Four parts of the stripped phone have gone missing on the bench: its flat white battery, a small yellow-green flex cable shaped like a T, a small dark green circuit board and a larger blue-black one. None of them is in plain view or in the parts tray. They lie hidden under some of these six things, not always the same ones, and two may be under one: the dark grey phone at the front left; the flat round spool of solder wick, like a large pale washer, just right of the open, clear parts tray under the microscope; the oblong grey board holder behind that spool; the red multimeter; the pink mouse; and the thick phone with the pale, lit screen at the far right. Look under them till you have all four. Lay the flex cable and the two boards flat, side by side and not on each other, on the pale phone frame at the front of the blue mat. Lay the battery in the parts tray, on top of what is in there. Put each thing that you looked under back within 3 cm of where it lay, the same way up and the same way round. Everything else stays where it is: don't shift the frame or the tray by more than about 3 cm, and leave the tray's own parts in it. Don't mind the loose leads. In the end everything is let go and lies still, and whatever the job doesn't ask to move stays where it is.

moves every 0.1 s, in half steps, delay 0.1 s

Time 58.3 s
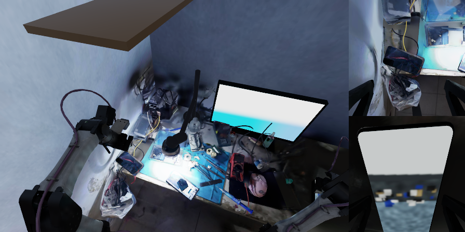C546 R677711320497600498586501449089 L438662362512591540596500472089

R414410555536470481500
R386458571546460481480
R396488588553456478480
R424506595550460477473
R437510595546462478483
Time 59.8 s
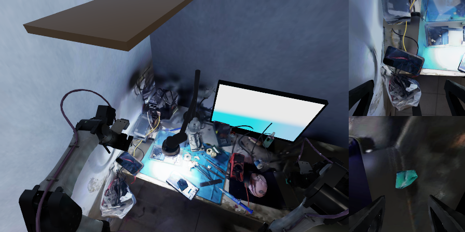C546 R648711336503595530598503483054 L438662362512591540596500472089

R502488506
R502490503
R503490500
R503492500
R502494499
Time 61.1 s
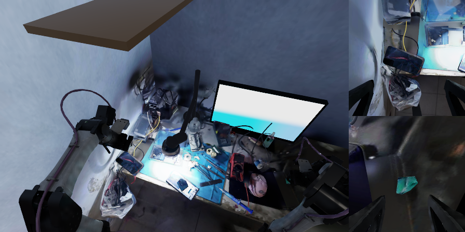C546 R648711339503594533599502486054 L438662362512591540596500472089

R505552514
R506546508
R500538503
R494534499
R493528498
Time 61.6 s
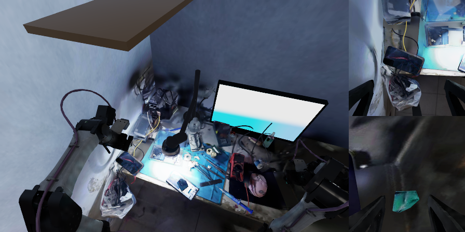C546 R649716342504594534599500488054 L438662362512591540596500472089

R493526498
R492526496495500504500
R491528494494500505500
R491524494495500504500
R495514496
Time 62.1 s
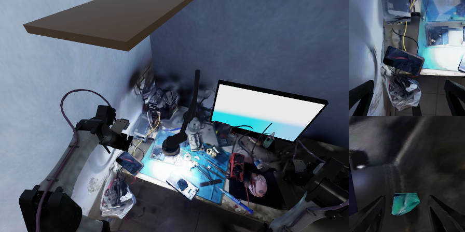C546 R649718343503594534599501488054 L438662362512591540596500472089

R498506497
R498506497
R498506497
R498506497
R496506495
R496506495
R498506497
R498506497
R498506497
R498506497
R498504497497500502462
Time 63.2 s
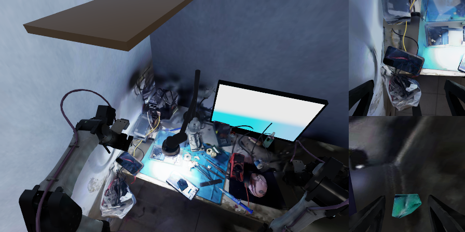C546 R649719343503594534599501488053 L438662362512591540596500472089

R498502497497500502462
R498502494497500502480
R499502496497500500482
R500502497497500500482
R502502496497500500482
R499502496
R499502496
R501502494
R499502496
R499502496
R499502496
R501502494
R499502496
R499502496
R496464495
R492426493
R456388481497506500490
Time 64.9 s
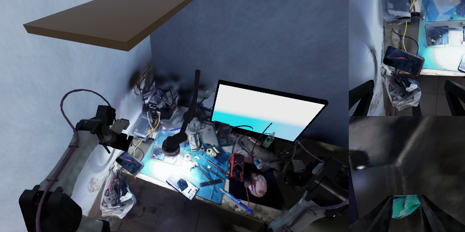C546 R648719343502594533599502488034 L438662362512591540596500472089

R424354475500512497490
R386368468505518494490
R355412454502524499490
R338468444498528504490
R342492446498532504490
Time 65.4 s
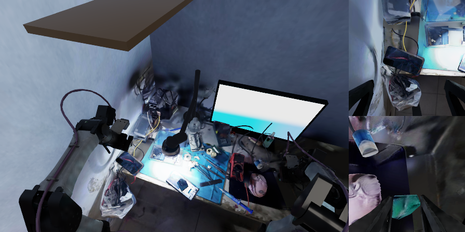C546 R626700338505594533599500485034 L438662362512591540596500472089

R349496456500536500490
R356492465503540498490
R361492475505544496490
R364496475506548498490
R365498477508554497490
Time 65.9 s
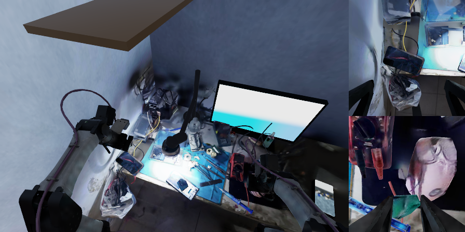C546 R592703329504596529598501481034 L438662362512591540596500472089

R367500480508558497490
R367500490509560496490
R367494503513562498490
R356484518520560500490
R350482523522558503490
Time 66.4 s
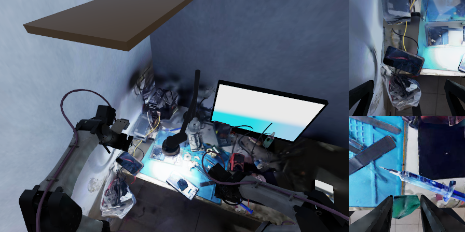C546 R555709322513597523594495466034 L438662362512591540596500472089

R348486524520554503490
R350488523517550502490
R380486520513542500490
R410484517512534499490
R464478512509524496490
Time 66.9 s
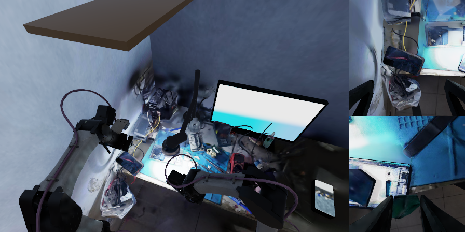C546 R521712323516596524584499446034 L438662362512591540596500472089

R496476511506518495490
R514474509506512495490
R514474512506508495490
R510474513506504495490
R508474514506504495490
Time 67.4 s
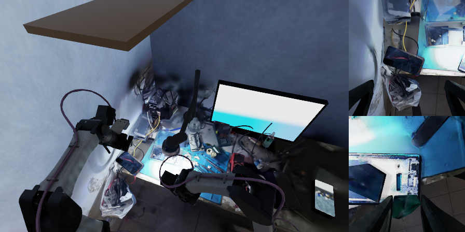C546 R518712323519596523580499440034 L438662362512591540596500472089

R505476514508502497490
R504482512
R505488506
R501490504
R497492502
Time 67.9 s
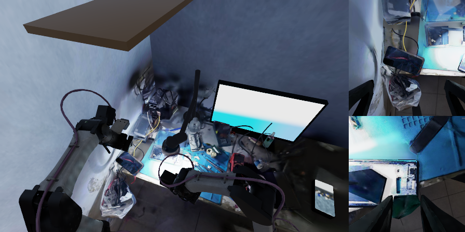C546 R519710324522594525579498439034 L438662362512591540596500472089

R496492501
R496494501
R496496501
hold
hold
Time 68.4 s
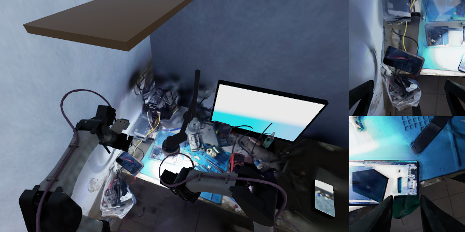C546 R519709325521594526579499439034 L438662362512591540596500472089

hold
R511510522
R524518542
R529528548498502501490
R528538541
R517546520
R508550507498494497490
R504544499498494497490
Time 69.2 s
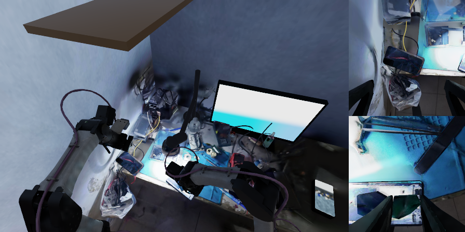C546 R523711332519594527577502436034 L438662362512591540596500472089

R506538498496496495490
R508532497496496495490
R508530497496496495490
R509530496495498494490
R511530494495498494490
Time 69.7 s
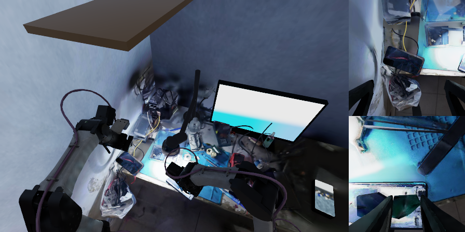C546 R522712333518594528578503437034 L438662362512591540596500472089

R509526496495498494490
R506514498
R501504502
hold
hold
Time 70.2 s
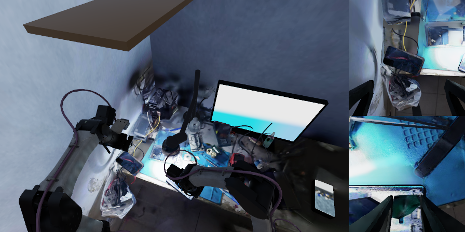C546 R523716332521594526579500438034 L438662362512591540596500472089

hold
R502498499500500500514
R500498500500500500510
R500498500500500500508
hold
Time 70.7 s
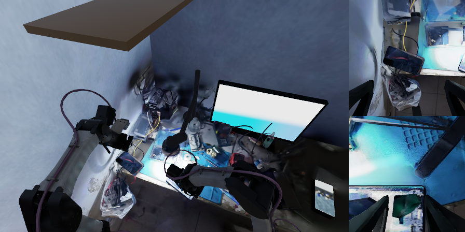C546 R523716332521594526579500438045 L438662362512591540596500472089

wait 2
R509462498
R514428499
R559402496
R594386495502498503500
R639408488501496502506
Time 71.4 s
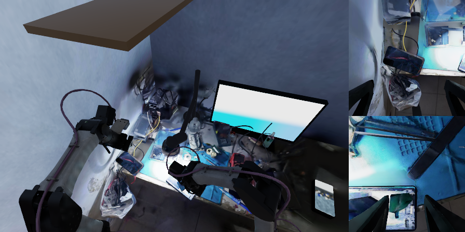C546 R528708333521594526578500438044 L438662362512591540596500472089

R663444477498492497506
R668478474492488496512
R660490477490486500509
R651494481489484506513
R642496486490480513509
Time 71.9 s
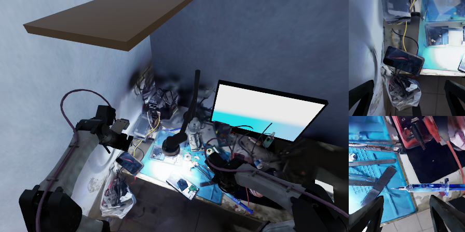C546 R563699330522595523576498434060 L438662362512591540596500472089

R634498489489476516513
R631498491489472516509
R628500494492466516513
R629500498495464516509
R630498503495462516511
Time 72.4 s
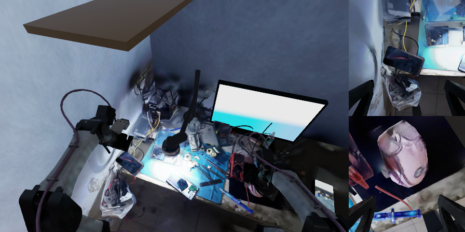C546 R599699324517598513573496432081 L438662362512591540596500472089

R632496513496462515507
R640488523502464513500
R647486522506466511500
R649488518506468511500
R649488515503472510500
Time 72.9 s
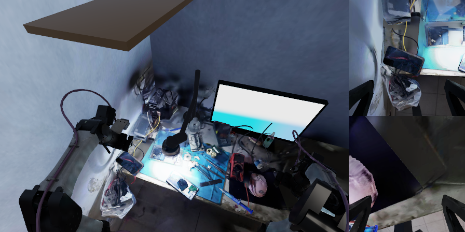C546 R631700321509600505578496437089 L438662362512591540596500472089

R647492512498474511500
R645494506498476511500
R642500503497480512500
R636506498495482514500
R599518498497484512500
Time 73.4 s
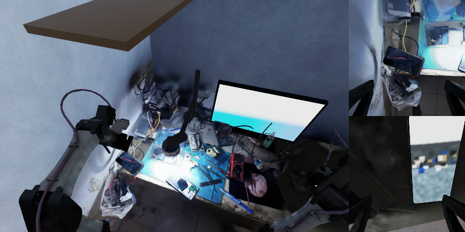C546 R667701321505600501583496444089 L438662362512591540596500472089

R562528499497486512500
R513520500500490513500
R499506506502492509500
R493496508504496505500
R496492511505498504500
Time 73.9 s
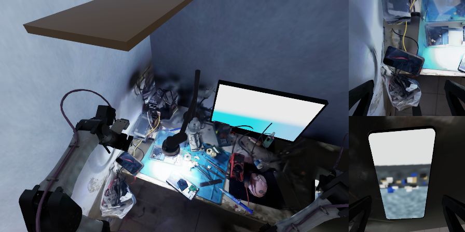C546 R678706319500600497586499449089 L438662362512591540596500472089

R498492511
R500492513
R500494510
R499498508
R496502508
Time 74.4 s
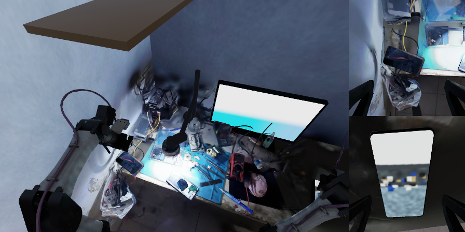C546 R678705319500600498586499449089 L438662362512591540596500472089

R498502507
R499502506
R498504504
hold
hold
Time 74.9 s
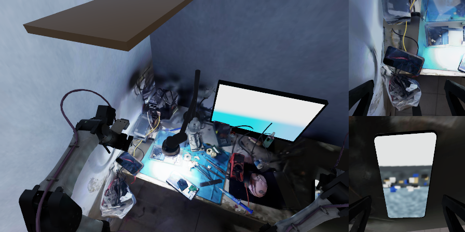C546 R678705320499600499586501449089 L438662362512591540596500472089

hold
R497518500
R498534497
R498544497
R499546498
R503530500
R505516504
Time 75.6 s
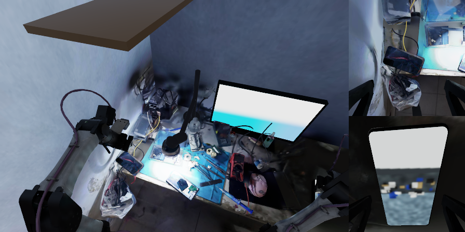C546 R677710320497600499586502449089 L438662362512591540596500472089

R505506504
R503506500
R502506499
R500506500
R500504500
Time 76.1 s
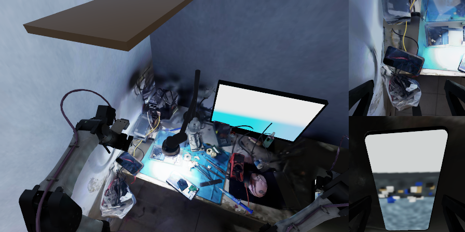C546 R677711320498600499586501449089 L438662362512591540596500472089

hold
hold
hold
R499506498
R499514498
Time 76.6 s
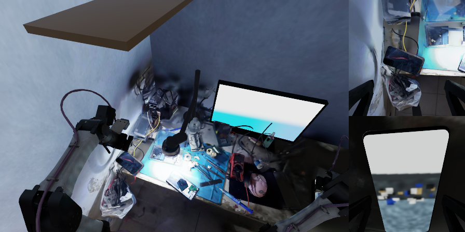C546 R677712320499600499586501449089 L438662362512591540596500472089

R500520500
R503522500
R503526500
R502528499
R500522500
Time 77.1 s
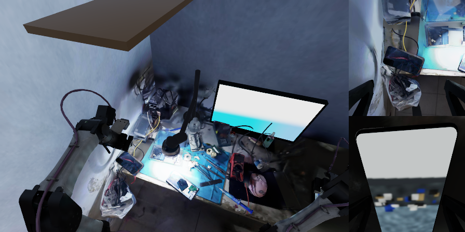C546 R677715320499600499586501449089 L438662362512591540596500472089

R503512500
R503506500
R503504500
R500504500
hold
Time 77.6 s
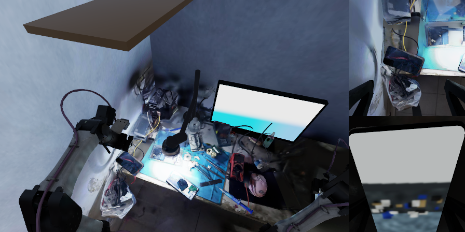C546 R677717320499600500586501449089 L438662362512591540596500472089

hold
hold
hold
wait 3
R500500500500500500471
R502502499500500500471
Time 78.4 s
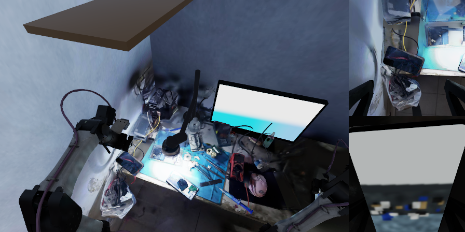C546 R677717320499600499586501449085 L438662362512591540596500472089

R500502500500500500481
R500502500500500500481
R500502500500500500481
hold
R500468500
R500434500
R478420517
R459412536
R421422562
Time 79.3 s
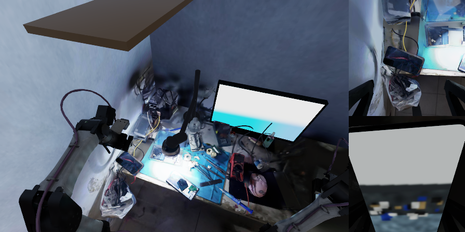C546 R676715320496600498586502449080 L438662362512591540596500472089

R390428587502500493490
R383440588502502493490
R397454580504506492490
R428466561506510491490
R447474550506512491490
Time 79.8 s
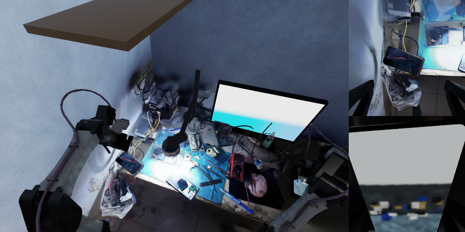C546 R653711336495600495589503454080 L438662362512591540596500472089

R477486532507512490490
R497496522510510490490
R508500514510508490490
R512502513510506490490
R512494513508504491490
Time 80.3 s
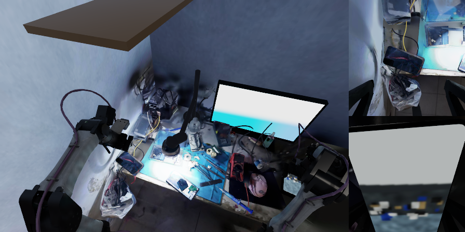C546 R648715339495600495587502450080 L438662362512591540596500472089

R511488512507502492490
R509482508505502494490
R508482507504502495490
R505482506504502495490
R504482505504502495490
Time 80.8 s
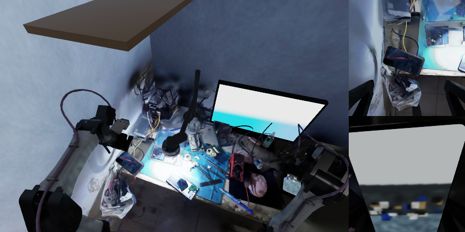C546 R648716340497600497586501450080 L438662362512591540596500472089

R504482505
R504484505
R504484505
R504484505
R504486505
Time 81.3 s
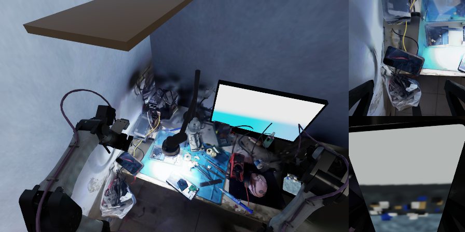C546 R649716340498600498586501449080 L438662362512591540596500472089

R502492503
hold
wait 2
R499508498
R498516497
R498518497
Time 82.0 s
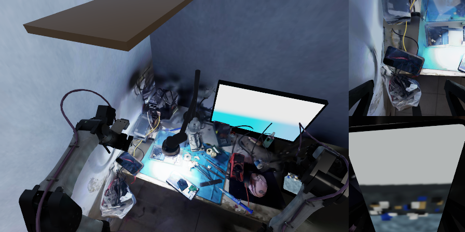C546 R649714341499600499586500449080 L438662362512591540596500472089

R499518498
R500514500500500500514
R500514500500500500511
R499512498500500503509
R498512497
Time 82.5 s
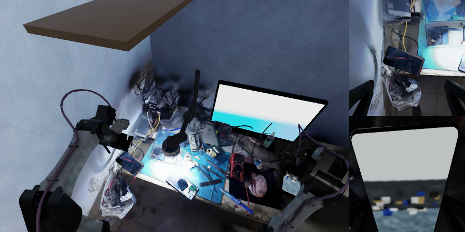C546 R649716341500600500586500449089 L438662362512591540596500472089

R496512495
R498512497
R498512494
R496512495
R496512495
R498512497
R499510496
R498510497
R499508498
R497506500
hold
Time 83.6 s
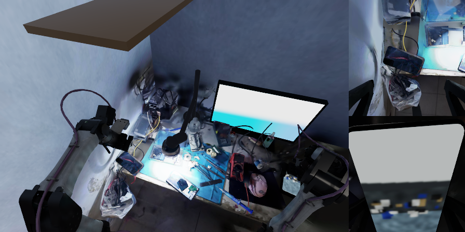C546 R649717340499600499586500449089 L438662362512591540596500472089

hold
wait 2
R500464500
R500430500
R494406499503500498500
R488388501506500495500
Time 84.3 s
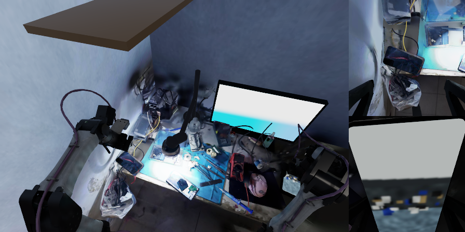C546 R648715340498600498586501449089 L438662362512591540596500472089

R443398488519498488500
R406416478531498482500
R364444469540498477500
R361460482551498472500
R372470496559500468500
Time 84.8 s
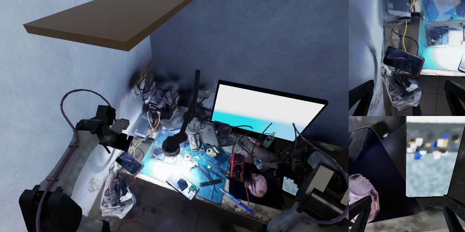C546 R630702332504600508588500452089 L438662362512591540596500472089

R380474503563502468500
R389476506552506473500
R396478505540510480500
R442496509526514488500
R479518506515520494500
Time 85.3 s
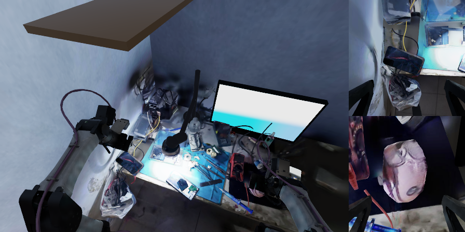C546 R600701327514593535592501461089 L438662362512591540596500472089

R512516506511522494500
R515500514510516493500
R514486519514510492500
R512484519512506493500
R512486516510504493500
